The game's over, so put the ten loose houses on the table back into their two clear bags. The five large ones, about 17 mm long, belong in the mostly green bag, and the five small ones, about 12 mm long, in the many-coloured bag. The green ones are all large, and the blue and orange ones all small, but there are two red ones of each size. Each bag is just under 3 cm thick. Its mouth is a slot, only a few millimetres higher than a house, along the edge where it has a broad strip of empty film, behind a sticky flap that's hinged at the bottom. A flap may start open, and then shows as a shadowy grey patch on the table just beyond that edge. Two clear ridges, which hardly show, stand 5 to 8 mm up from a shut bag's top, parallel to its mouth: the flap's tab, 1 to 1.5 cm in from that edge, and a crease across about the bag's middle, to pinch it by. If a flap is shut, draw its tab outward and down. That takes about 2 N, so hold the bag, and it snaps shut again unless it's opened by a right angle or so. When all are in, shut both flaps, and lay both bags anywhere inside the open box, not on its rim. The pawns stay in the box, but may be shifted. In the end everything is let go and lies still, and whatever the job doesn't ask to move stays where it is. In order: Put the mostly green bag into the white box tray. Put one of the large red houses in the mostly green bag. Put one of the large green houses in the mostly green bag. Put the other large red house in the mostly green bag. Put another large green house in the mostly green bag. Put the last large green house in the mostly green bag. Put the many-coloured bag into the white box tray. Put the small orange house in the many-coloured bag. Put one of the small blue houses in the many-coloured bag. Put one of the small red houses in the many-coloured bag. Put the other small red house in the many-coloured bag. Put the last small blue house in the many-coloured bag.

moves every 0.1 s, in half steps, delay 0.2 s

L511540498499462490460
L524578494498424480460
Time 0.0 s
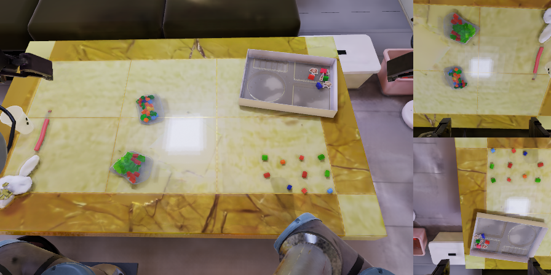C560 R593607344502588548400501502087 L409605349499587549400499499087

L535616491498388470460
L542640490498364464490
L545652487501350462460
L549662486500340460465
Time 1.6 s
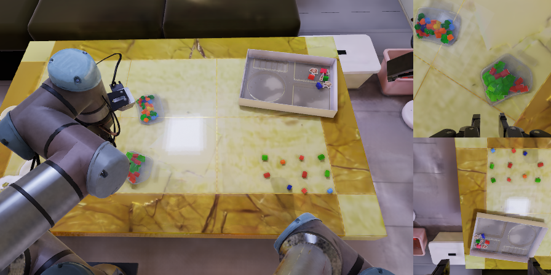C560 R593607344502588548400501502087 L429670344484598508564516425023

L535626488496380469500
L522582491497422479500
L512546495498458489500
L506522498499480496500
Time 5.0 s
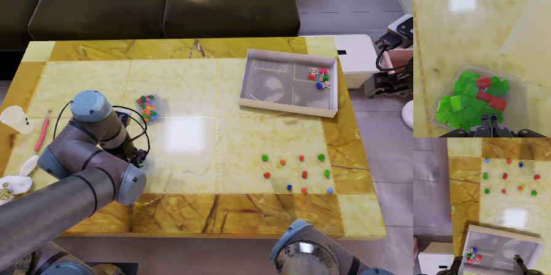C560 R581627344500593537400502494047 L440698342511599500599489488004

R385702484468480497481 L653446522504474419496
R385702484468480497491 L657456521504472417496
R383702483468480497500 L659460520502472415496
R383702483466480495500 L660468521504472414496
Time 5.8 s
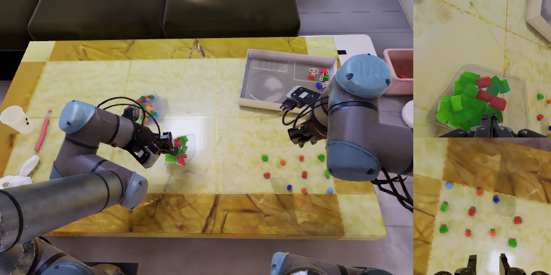C560 R555672341499599512402501478028 L476689348567573512573432506004

R393662485479488497500 L591488503500486449496
R423616488487492498500 L557492498499492466496
R447574491493496498500 L531496496501496480496
R471542494 L514498498502498490496
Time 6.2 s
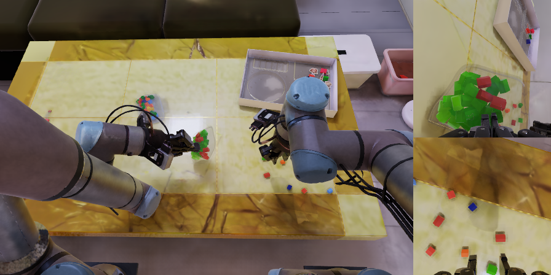C560 R542694340500600502404500472028 L489687349582554519553416511004

R486520496 L507498499
R493510498 L504498499
R497506500
R499502499
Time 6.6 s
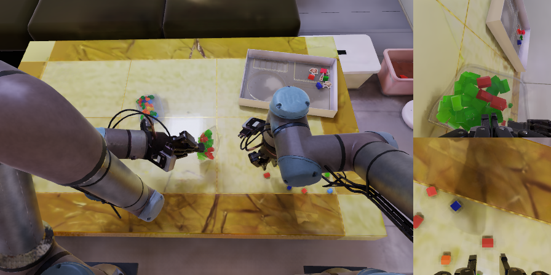C560 R539698339500600500404500471028 L491687349584550520549413511004

hold
hold
hold
R505524490
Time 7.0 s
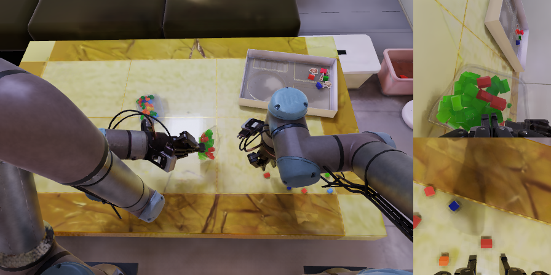C560 R538699339500600500404500471028 L491687349584550520549413511004

R508548482
R507564483
R507572486
R503562492
R503550495
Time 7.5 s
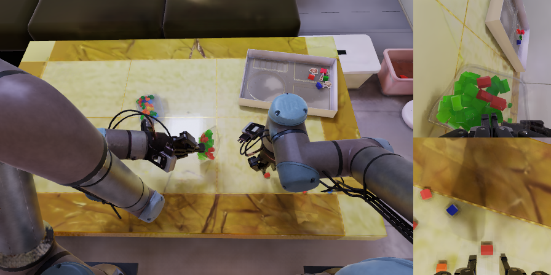C560 R539704337500600500404500471028 L491687349584550520549413511004

R501532499
R501520499
R500510500500500500471
R500504500500500500471
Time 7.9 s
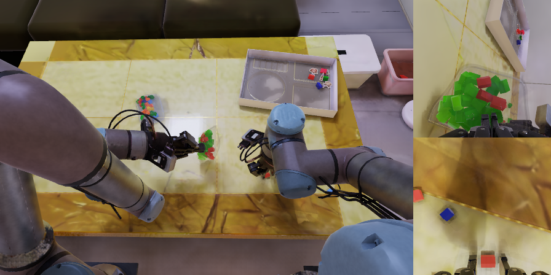C560 R539710336500600500404500471028 L491687349584550520549413511004

R501502501500500500471
hold
R501500501500500500483
R500500500499500501483
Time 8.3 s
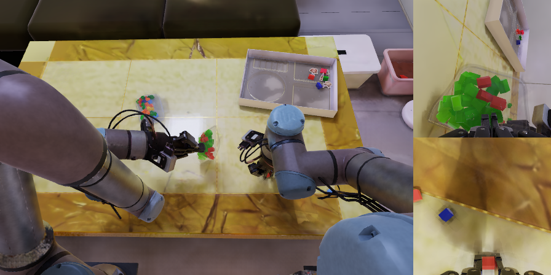C560 R539710336500600500404500471016 L491687349584550520549413511004

R499468501499500501483
R494436502
R478406511504470507490
R463384522510438515490
R446374529516408524490
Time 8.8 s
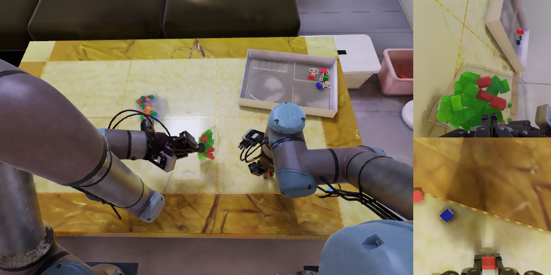C560 R539707336500600500404500471016 L491687349584550520549413511004

R434370537518386529490
R427368541519376531490
R422366542521370532490
R419366542522366534490
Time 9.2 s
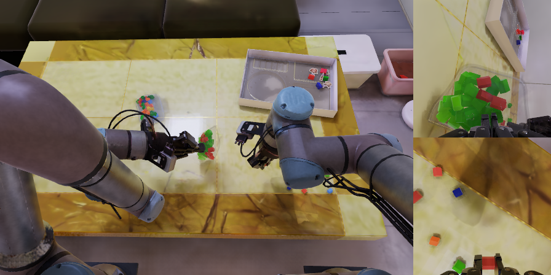C560 R532692340489599503423494436016 L491687349584550520549413511004

R418366543522366534490
R418370543523364535490
R416374544523364535490
R413402553518388529490
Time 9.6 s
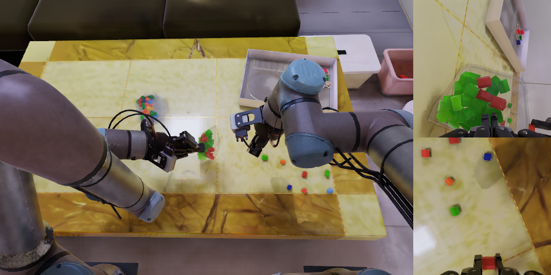C560 R523677345474597501470493405016 L491687349584550520549413511004

R410428558514412525490
R404466569509444516490
R400498577505468509490
R422508563504484504490
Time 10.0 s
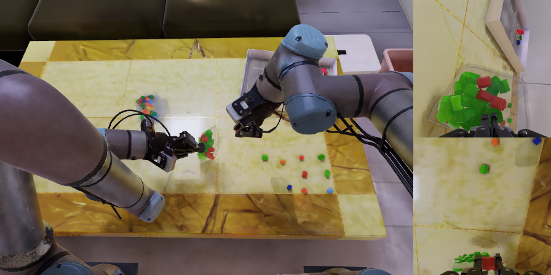C560 R512666351464593493515499401016 L491687349584550520549413511004

R445510546503492503490
R467506526
R484502515
R491500508
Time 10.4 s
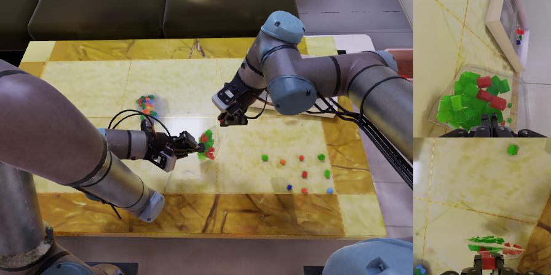C560 R504667358462592492522500402016 L491687349584550520549413511004

R496498504
R497498503
hold
hold
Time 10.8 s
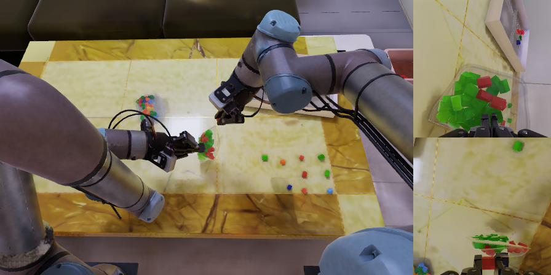C560 R503667359462592492522501403016 L491687349584550520549413511004

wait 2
R488508495
R474518488
R475536490
R479556489
R488558492
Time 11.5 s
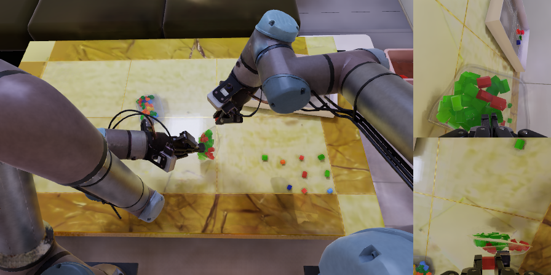C560 R501668359462592492522501403016 L491687349584550520549413511004

R495554494
R496538496
R499526496
R500516497
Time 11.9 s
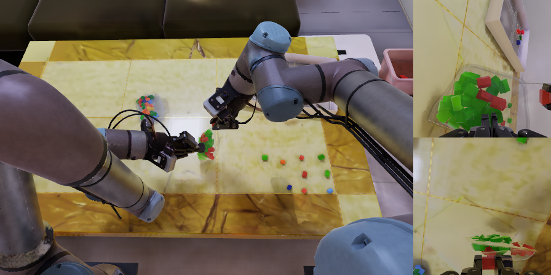C560 R499674358462592492522501403016 L491687349584550520549413511004

R500510497
R500506497
R500504497
R500504497
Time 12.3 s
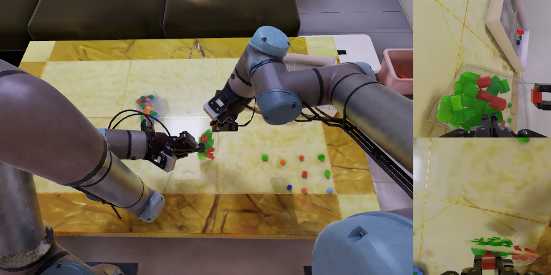C560 R499675358462592492522501403016 L491687349584550520549413511004

hold
hold
hold
hold
